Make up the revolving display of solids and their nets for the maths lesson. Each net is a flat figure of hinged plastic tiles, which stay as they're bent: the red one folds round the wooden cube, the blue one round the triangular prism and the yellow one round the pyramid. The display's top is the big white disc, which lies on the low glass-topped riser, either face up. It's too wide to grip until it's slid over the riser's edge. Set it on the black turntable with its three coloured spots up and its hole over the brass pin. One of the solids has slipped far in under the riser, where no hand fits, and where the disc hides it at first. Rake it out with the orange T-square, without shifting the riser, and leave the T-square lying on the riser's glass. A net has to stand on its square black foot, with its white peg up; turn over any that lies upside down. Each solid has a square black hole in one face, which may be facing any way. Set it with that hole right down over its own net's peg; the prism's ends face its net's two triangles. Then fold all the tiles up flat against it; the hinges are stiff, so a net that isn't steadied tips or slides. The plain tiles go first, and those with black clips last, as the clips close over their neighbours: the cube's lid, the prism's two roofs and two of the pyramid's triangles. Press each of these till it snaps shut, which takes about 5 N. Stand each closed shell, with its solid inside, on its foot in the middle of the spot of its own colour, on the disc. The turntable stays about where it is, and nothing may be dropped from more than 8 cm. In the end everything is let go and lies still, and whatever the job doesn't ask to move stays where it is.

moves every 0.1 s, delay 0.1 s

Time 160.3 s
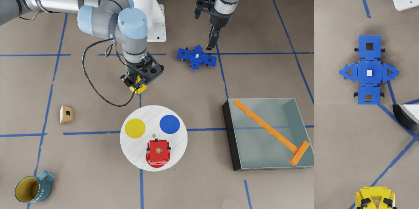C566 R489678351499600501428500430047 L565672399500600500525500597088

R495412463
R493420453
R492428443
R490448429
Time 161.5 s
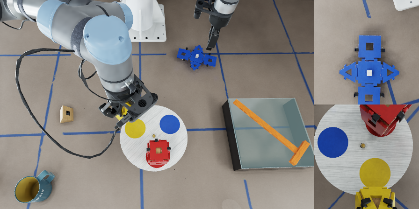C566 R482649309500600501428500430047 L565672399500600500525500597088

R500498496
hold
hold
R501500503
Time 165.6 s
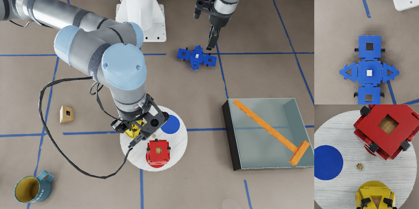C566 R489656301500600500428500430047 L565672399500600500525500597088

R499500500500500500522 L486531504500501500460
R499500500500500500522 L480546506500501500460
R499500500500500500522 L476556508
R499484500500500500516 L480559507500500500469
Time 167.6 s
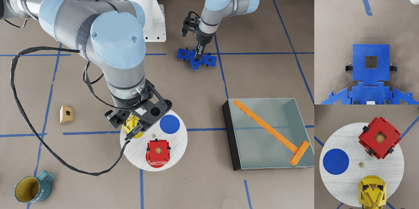C566 R489639300500600500429500430068 L558697402500600500525500597042

R500502501
hold
hold
hold
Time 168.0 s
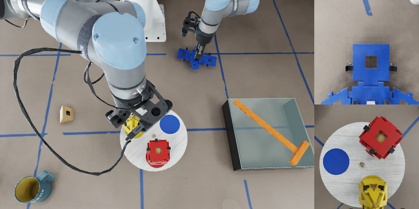C566 R490640301500600500429500430068 L558697402500600500525500597042

hold
R472498506501495496510 L500499500500500500460
R444497513501489492510 L500499500500500500460
R421495518501483488510 L500499500500500500460
R405494521501480485510
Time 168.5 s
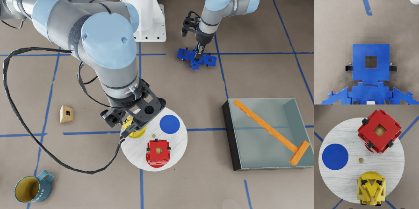C566 R484641302502600501431502427072 L558697402500600500525500597035

R400495523500478483500 L500500500500500500472
R397495524500477482500 L500500500500500500487
R396495525499477481500 L499488499500500500488
R395495526498477481500 L497475498500500500488
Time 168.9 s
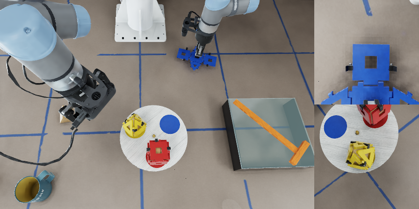C566 R461640307515599503446511417078 L558697402500600500525500597013

R395496526497477481500 L481473487500493500490
R395498526496477481500 L465475477500486500490
R402508524495477481500 L446483465500479500490
R409518522495478481500 L433489457500474500490
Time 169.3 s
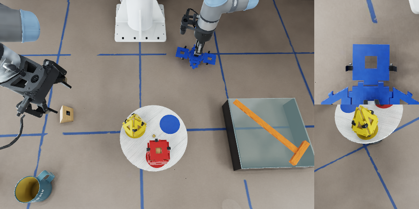C566 R435640313530595506465517408078 L554692399500600500521500598013

R423537520494478480500 L426495451500470500490
R433553517493479480500 L421497448500469500490
R445572514492479480500 L419498447500468500490
R453585513492479480500 L418499446500468500490
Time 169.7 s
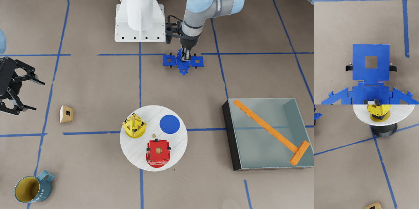C566 R416648317544590509485517403078 L537690388500600500498500600013

R459594512491480480500 L418499446500468500490
R463600512491480480500 L417499446500468500490
R464602512490481480500 L418499447500467500490
R466602512489481480500 L419500447500467500490
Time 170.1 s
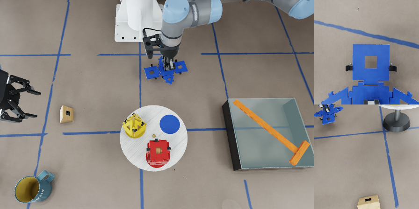C566 R406670319556582511504510401078 L517690375500600500471500596013

R475577510491485484500 L434509457500473500490
R483553508494490489500 L448519466500480500490
R490530506496494493500 L466520478500487500490
R496514503498497496500 L480519486500493500490
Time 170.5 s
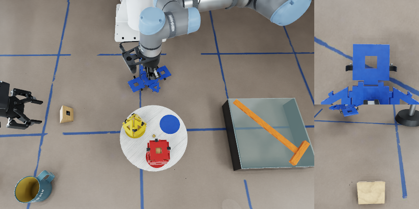C566 R399690321565575513517502401078 L500692365500600500450500587013

R499506501 L490516492500496500490
R501502500 L495514496
R502500500 L497510498
R502499499 L498507499
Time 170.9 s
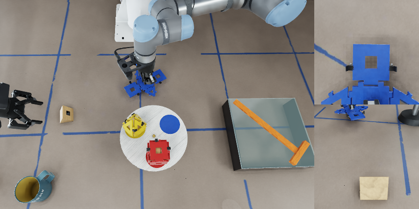C566 R398693322567573513519500402078 L497696362500600500446500584013

R502499499 L499504500
R501499499 L499502500
hold
hold
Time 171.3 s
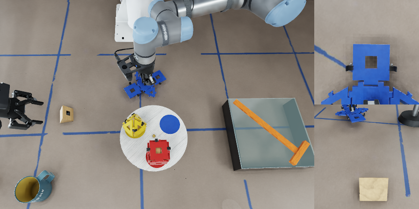C566 R398693322567573513519500402078 L497697362500600500446500584013

hold
hold
R517506504 L500500500500500500538
R533512507 L500500500500500500538
R543522509 L500480500500500500538
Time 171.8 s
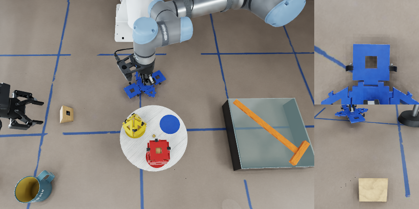C566 R399693322567573513519500402078 L497697362500600500446500584013

R548530510 L500460500500500500538
R541529509 L500460500500500500527
R533528507 L500467499500500500512
R522520505 L501480499
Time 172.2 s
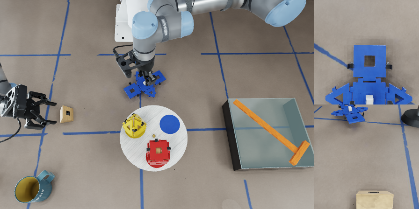C566 R410699324567573513519500402078 L496691362500600500446500584051

R514513503 L501489499
R507507502 L501494499
R504504501 L501496499
R501502501 L500498499
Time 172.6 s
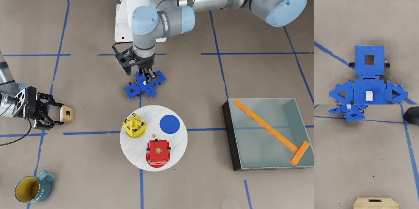C566 R414703325567573513519500402078 L496687362500600500446500584050

hold
hold
hold
hold
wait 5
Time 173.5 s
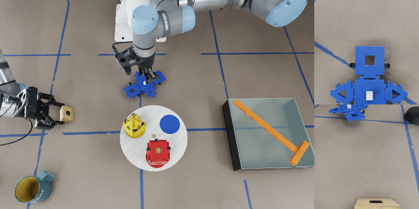C566 R414703325567573513519500402078 L496687362500600500446500584050

hold
hold
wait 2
R501500500500501500460 L520500513492500513460
R501500500500501500460 L540501526484500525460
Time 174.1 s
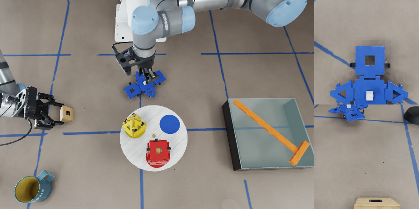C566 R414703325567573513519500402078 L497687362500600499446500584050

R501500500500500500460 L559500539476500537460
L572498547471500545490
R501501501500500500460 L578494552469500549464
R500501501500500500460 L581491554468500551479
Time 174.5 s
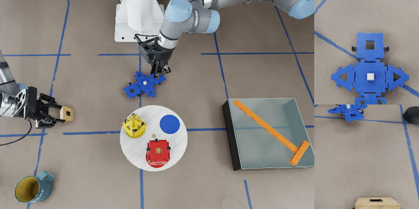C566 R414703325567573512518500402058 L508689369475595483446501584016

R500501501500500500460 L566490544475500541490
R500483501500500500460 L551490533482499531490
R500465501 L538492523488499521500
R501451501495498501490 L524494513494499511500
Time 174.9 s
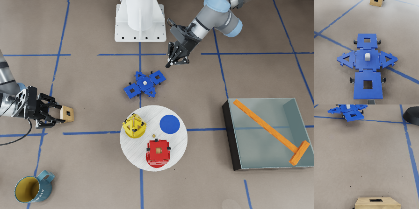C566 R414702325567573513518500402058 L522688379446576465446501584000

R501443500490496502490 L513497506497499505500
R502447501475490507490 L507499503
R502454501461485511490 L504500501
R503461501450479516490 L502500501
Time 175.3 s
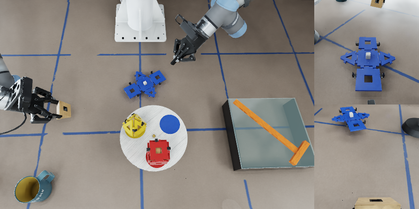C566 R415691325565575508522492403058 L526687381441571461446500584000

R503467503443475520490 L501501500
R505471506441473525490
R507474507440472528490
R509485509442471532490
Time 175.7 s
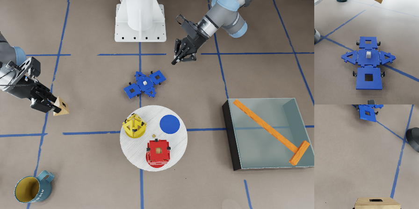C566 R416683325554582483543456421058 L527687382441571461445500584000

R510495509443471535490
R508505508445472539490
R507511506446473541490
R505516505448474545490
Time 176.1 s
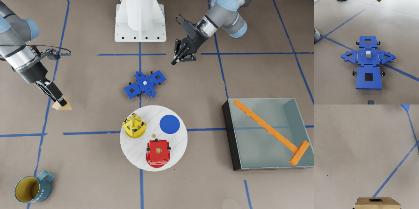C566 R419681327538580454572443461058 L526687382441571461445500584000

R504519504450476547490
R503520504452478550490
R502521504454480552490
R503530503464485542490
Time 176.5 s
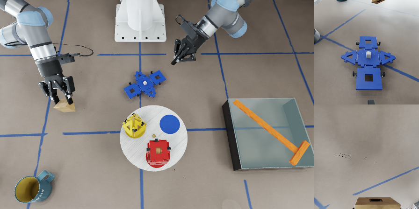C566 R420686328522566428594467498058 L526687381441571461445500584000

R503538504475490531490
R503535503485494519490
R503528502492497510490
R502521501496498505490
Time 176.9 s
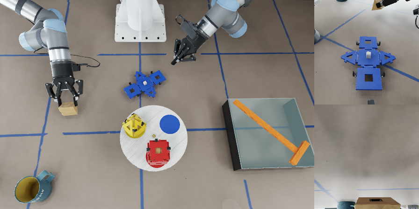C566 R420694329513552415599497513058 L526687381441571461445500584000

R502516500
R501510500
R501506500
R501503500
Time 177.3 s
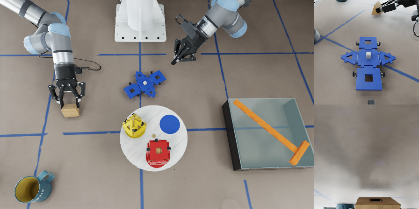C566 R421698329512550414599500514058 L526687381441571461445500584000

hold
hold
hold
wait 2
R500500499500500500524
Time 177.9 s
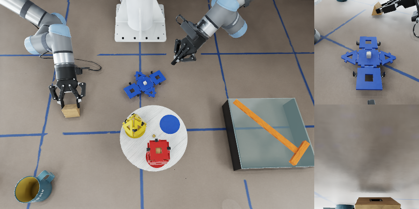C566 R421699329512550414599500514058 L526687381441571461445500584000

R500500500500500500524
R499500500500500500524
R499500500500500500524
R498488507500500500520
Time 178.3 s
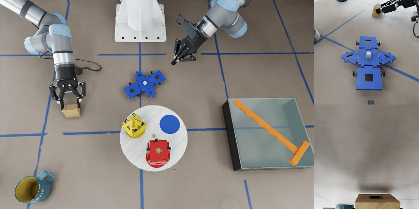C566 R421699329512550414599500514071 L526687381441571461445500584000

R497476515
R496465520
R496458523501501500500
R497460519518501502500
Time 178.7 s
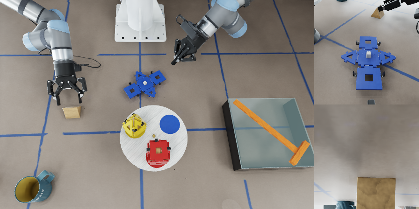C566 R420694331512550414599500514082 L526687381441571461445500584000

R498463514535501505500
R498468508551500507500
R497469504561500508500
R497476504549500506500
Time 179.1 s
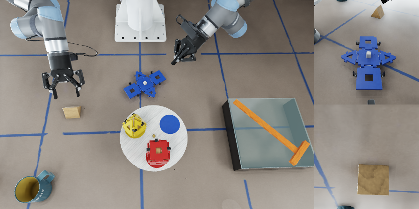C566 R420686334510569428599501514082 L526687381441571461445500584000

R498480504535501504500
R499485504521501502500
R500491503511501501500
R500495501506500500500
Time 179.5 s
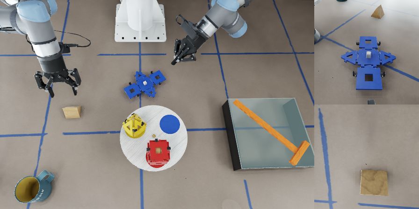C566 R420682335506589455599501514082 L526687381441571461445500584000

R500497501
hold
hold
hold
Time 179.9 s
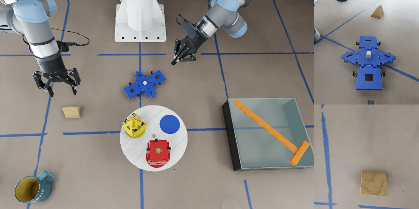C566 R420681335506591459599500514082 L526687381441571461445500584000

hold
hold
R501521497499504500500
R502541493499507500500
R502557488499507500500
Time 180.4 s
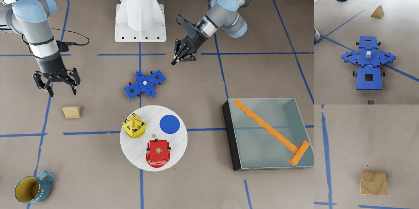C566 R420682335506591459599500513082 L526687382441571461445500584000

R502565483500506500500
R502557483500504500500
R501547485
R501531490
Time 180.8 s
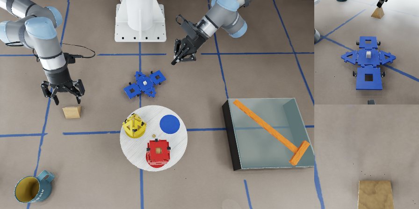C566 R420695331504591458600500508082 L526687382441571461445500584000

R501519494
R501511497
R500506499
R500504500
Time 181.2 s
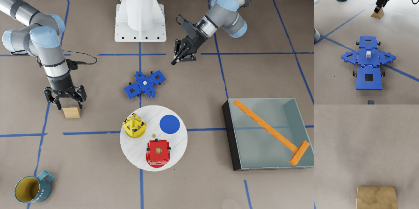C566 R420701329503591458600500507082 L526687382441571461445500584000

R500502500
hold
hold
hold
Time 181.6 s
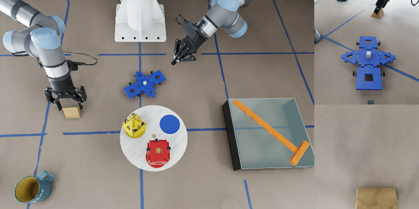C566 R420702329503591458600500507082 L526687382441571461445500584000

hold
R500499500500500500460
R500499500500500500460
R500499500500500500460
hold
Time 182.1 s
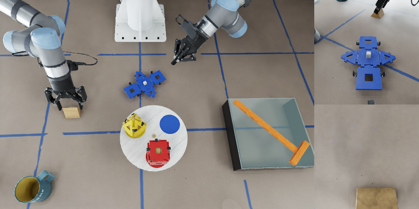C566 R420702329503591458600500507074 L526687382441571461445500584000

R500500500500500500460
R499500500500500500460
R500486500500500500460
R501472501500500500460
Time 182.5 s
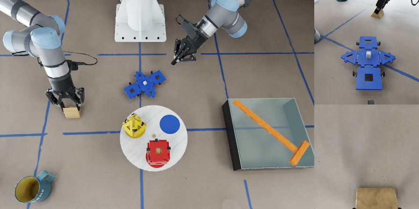C566 R421702329503591458600500507058 L526687382441571461445500584000

R513458506503488503490
R526448511507475506490
R546445520510459509490
R563444527513448510490
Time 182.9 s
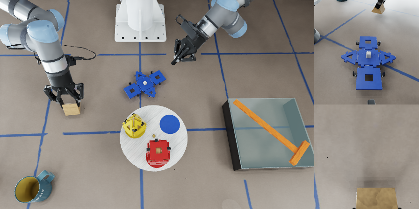C566 R423693331505592461599502516058 L526687382441571461445500584000

R574453532513440509490
R579463534513435507490
R584475536512432504490
R587484537511431501490
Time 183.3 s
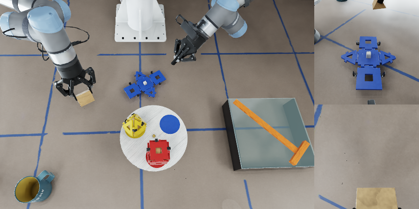C566 R440682338512596475580505560058 L526687382441571461445500584000

R590491538509430498490
R591495539507430495490
R591499539505430492490
R590501540504430489490
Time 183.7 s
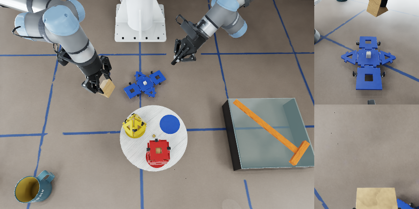C566 R461679347522597494534498594058 L526687382441571461445500584000

R593506541502431485490
R596511542501431482490
R583519536500443483490
R568526530500454485490
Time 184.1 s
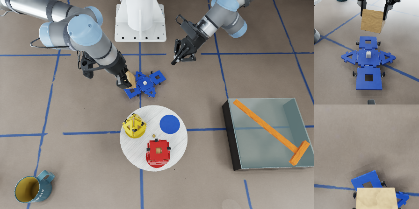C566 R483680357531594512476495597058 L526687382441571461445500584000

R546522521500470489490
R528517513500482493490
R515510507500490496490
R508505504500495498490
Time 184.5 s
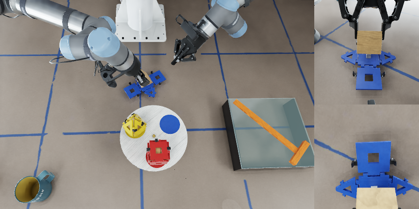C566 R496686362535591522448499586058 L526687382441571461445500584000

R504502502
R503501501
R502500501
hold
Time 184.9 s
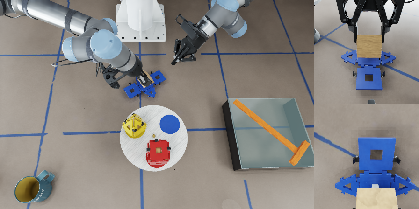C566 R497686363535591523446500584058 L526687382441571461445500584000

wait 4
R497503499
R494506498500502500490
R494510498
R494514498
R495517498
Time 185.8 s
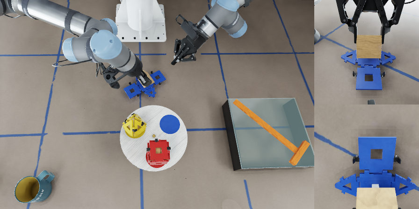C566 R497687363536590523446500584058 L526687382441571461445500584000

R497518499
R497518499
R498516499
R498512499
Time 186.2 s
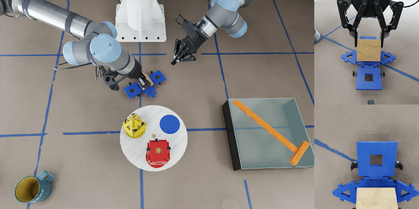C566 R496691363536590523447500585058 L526687382441571461445500584000

R499508500
R499505500
R499503500
R499502500
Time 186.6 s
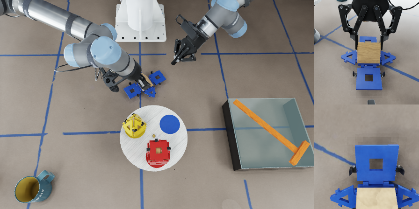C566 R496693363536590523447500585058 L526687382441571461445500584000

hold
hold
hold
R499502500
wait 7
R500501500
hold
hold
hold
hold
L495515496
L489530493
L484544489
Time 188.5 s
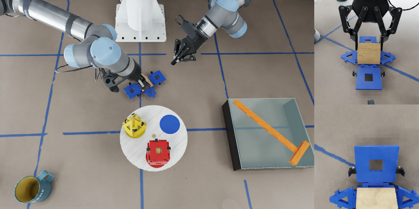C566 R496694363536590523447500585058 L526688381441571461445500584000

L481553487
L484547489
L488539491
L488526492
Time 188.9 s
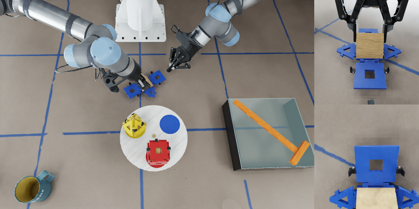C566 R496694363536590523447500585058 L522699379441571461445500584000

L486515491
L483508488
L479504486
L482494488
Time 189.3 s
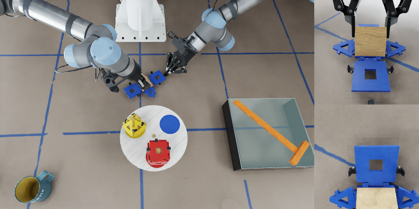C566 R496694363536590523447500585058 L519704377441571461445500584000

L487486491
L490478493
L491470493
L488468492
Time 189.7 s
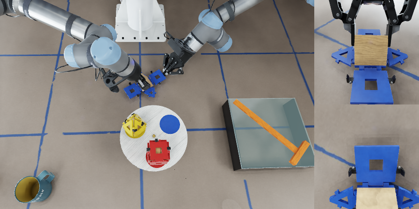C566 R496694363536590523447500585058 L515702374441571461445500584000

L487469491
L483472488
L479474486
L476479484
